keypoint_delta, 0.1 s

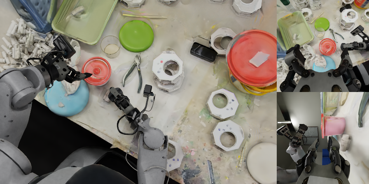R -101 1074 211, -64 2 77, 1 100 -1, 31. L -204 942 293, 61 59 53, 65 2 -76, 121. Camera 1167, 0 98 19, 100 0 0

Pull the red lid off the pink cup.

R498500503499504498498495498
